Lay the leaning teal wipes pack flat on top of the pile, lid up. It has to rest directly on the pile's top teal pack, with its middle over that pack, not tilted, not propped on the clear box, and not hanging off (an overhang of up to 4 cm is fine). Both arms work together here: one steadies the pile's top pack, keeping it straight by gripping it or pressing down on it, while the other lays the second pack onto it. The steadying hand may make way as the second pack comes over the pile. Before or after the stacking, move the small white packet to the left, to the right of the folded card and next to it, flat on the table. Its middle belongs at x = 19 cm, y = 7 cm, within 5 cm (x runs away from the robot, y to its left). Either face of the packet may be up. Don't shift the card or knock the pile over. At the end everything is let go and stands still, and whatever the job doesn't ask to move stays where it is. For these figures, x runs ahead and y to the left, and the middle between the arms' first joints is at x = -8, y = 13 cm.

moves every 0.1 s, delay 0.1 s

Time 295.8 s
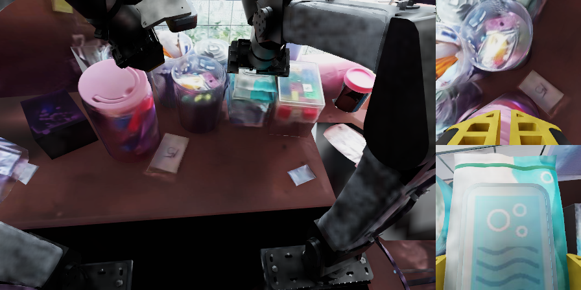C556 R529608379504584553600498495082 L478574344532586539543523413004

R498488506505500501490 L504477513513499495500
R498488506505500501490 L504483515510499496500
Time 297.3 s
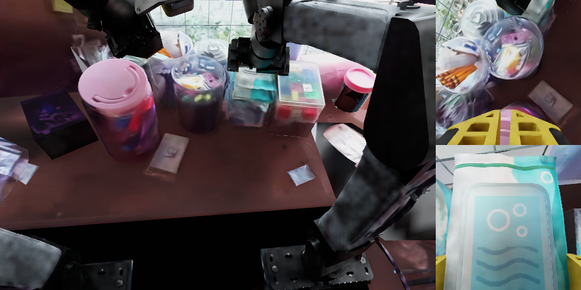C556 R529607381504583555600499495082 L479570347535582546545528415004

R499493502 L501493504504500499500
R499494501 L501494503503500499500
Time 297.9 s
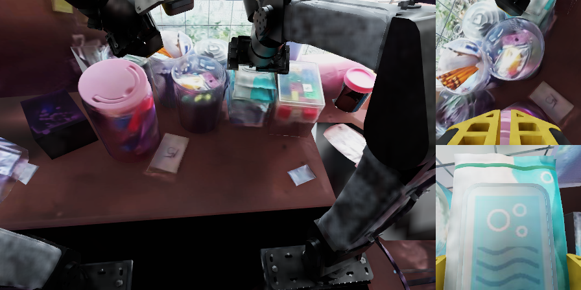C556 R529606381504583556600499495084 L479570347535581546545528415004

R500495500501500500509 L501494503503500499500
R501500496 L501494502
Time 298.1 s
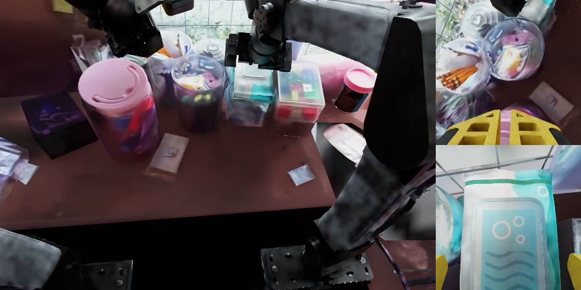C556 R528603383502581559600501495092 L479570347535581546545528415004

R502507491497500498500 L501494503503500499500
R503509490496500498500 L500494503503500499500
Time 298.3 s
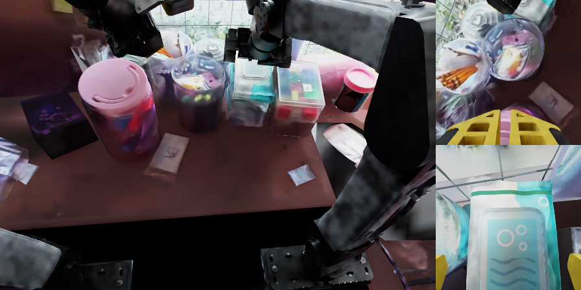C556 R528603384502580560600501495092 L479570347536581546545528415004

R503509489495500498500 L500494503503500499500
R503510489495500498500 L500494502503500500500
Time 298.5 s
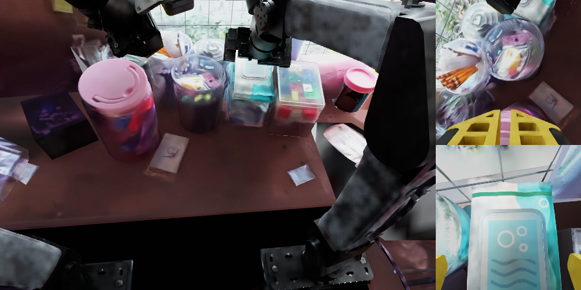C556 R528603384502580560600501495092 L479570347536581546545528415004

R505503485495500498500 L501494502503500500500
R507496482495500498500 L501494502503500500500
R508493464495500498500 L501494502503500500500
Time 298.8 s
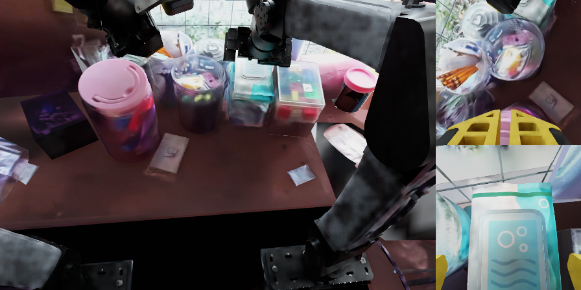C556 R528601384502579561600502495092 L479570347536581546545528415004

R509493446494500497500 L501494502503500500500
R510502424491502497500 L501494502503500500500
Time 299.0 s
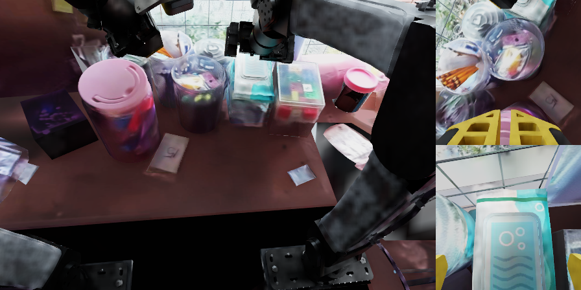C556 R529593379500575566600505495092 L479570347536581546545528415004

R511516410487504495500 L501494502503500500500
R511529402485512495500 L501494502
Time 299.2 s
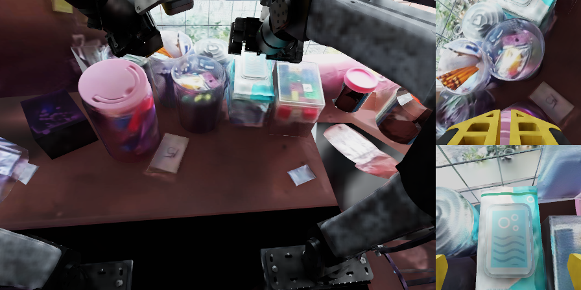C556 R529590371499574567600506495092 L479570347536581546545529415004

R515535399484521495500 L500495502
R525541400484532495500 L500496501
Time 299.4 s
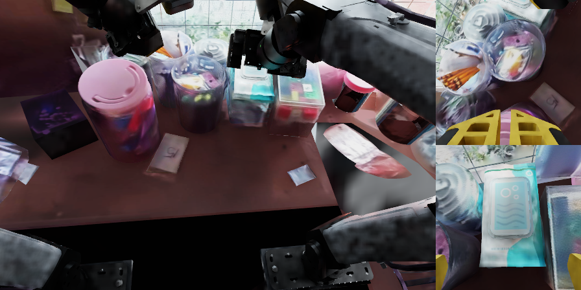C556 R527590358500575566599507491092 L479570348536581547545529416004

R536544403485540495500 L499496501
R553552417485548493500 L500496501
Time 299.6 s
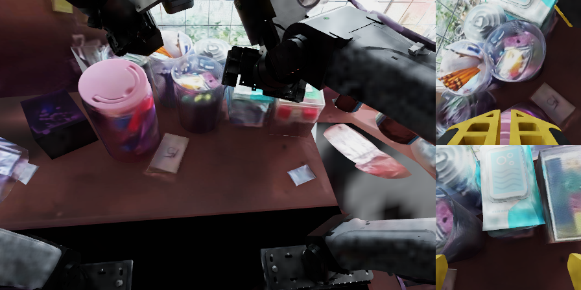C556 R527592345506577563597511478092 L479570348536581547545529416004

R565556430486552492500 L499496501
R573558442487554490500 L500497501
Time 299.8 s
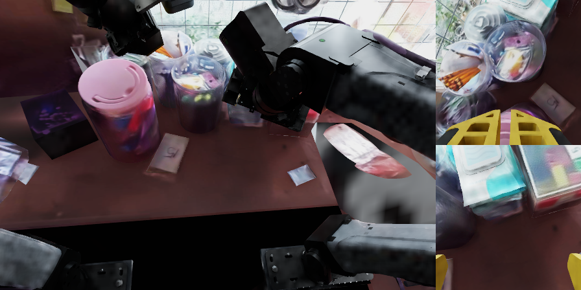C556 R532598337516581557589512457092 L479570348536581547545529416004

R574556446488553490500 L499497501
R571553450489550490500 L499497501
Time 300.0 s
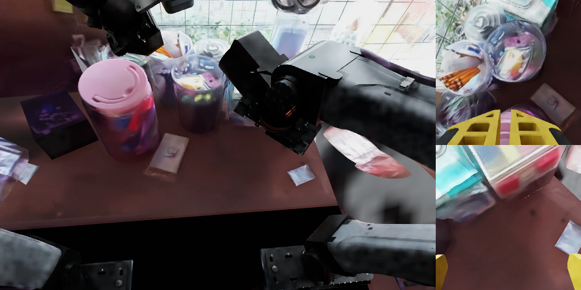C556 R539605333528582549576513436092 L479570348536581547545529416004

R568552451488547489500 L499497500
R555554458488534489500 L500497500
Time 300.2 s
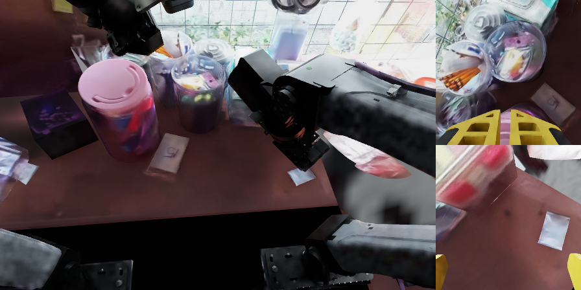C556 R547612329537584540557513419092 L479570348536580547545529416004

R544554464488523489500 L500497500
R530545472489512489500 L500497501
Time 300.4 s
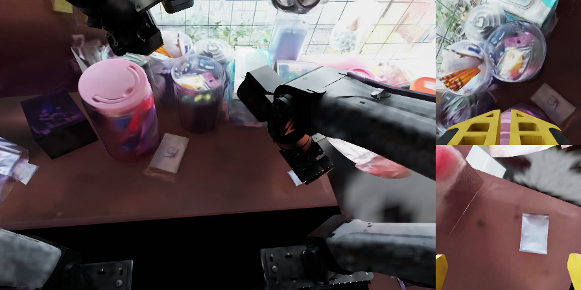C556 R553619326543584532545510411092 L479570348536580547545529416004

R522536478491506491500 L499497501
R518523480492503491500 L499497501
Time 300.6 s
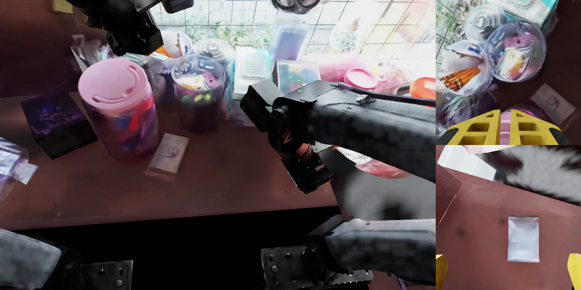C556 R553624326544584530542510410092 L479570348536580547545529416004

R519517478491502491500 L499497501
R519513476489502490500 L500497500
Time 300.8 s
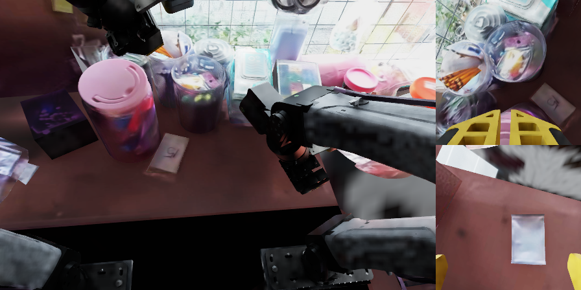C556 R553625327543584532542513410092 L479570348536580547545529416004

R520513474488502489500 L500497500
R521513473487502489500 L500497501
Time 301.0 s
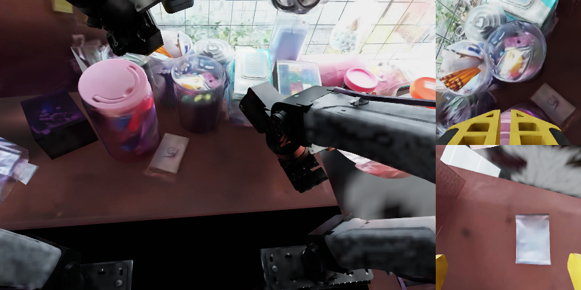C556 R553625327543584532541513410092 L479569348536580547545529416004

R521513473487501489500 L499497501
R521512473487501489500 L499497501
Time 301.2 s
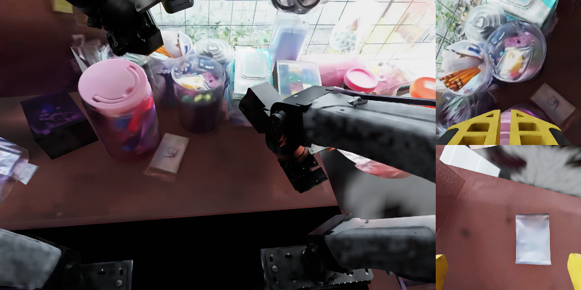C556 R553625327543584532541513410092 L479569348536580547545529416004

R521512472487501489500 L499497501
R521512472487501489500 L499497501
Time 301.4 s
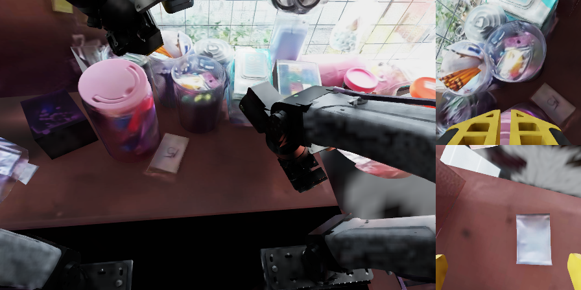C556 R553625328543584532541513410092 L479569348536580547545529416004

R521512472487501489500 L499497501
R521512472487501489500 L499497501
R521512472487501489500
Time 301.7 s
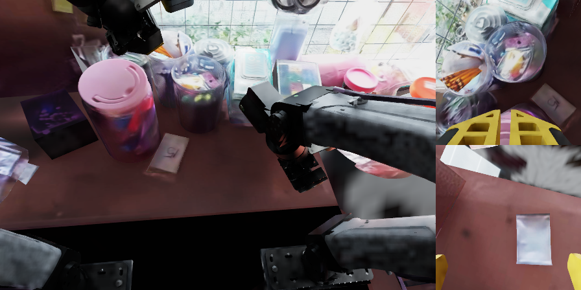C556 R553625328543584532541513410092 L479569348536580548545530416004

R521512472487501489500
R520510474488501489500
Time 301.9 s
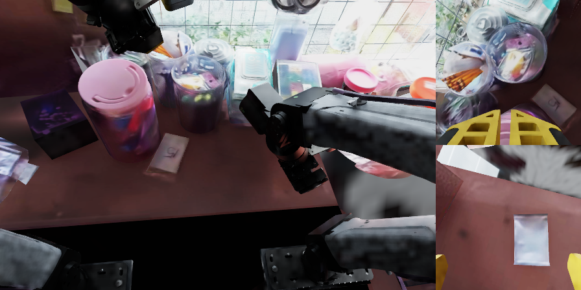C556 R554626326545584530541510410092 L479569348536580548545530416004

R516506478490501491500
R513502483492501493500
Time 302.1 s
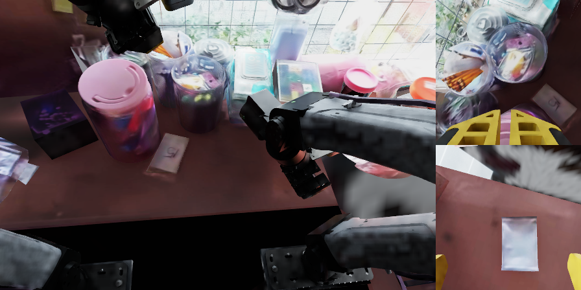C556 R556628324548583528541507409092 L479569348536580548545530416004

R510500485493501494500
R510500485493500495500
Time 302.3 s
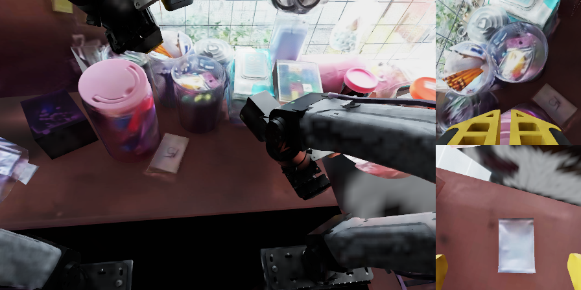C556 R556628324548583528541507409092 L479569348536580548545530416004

R510500485493500495500
R509500485493500495500
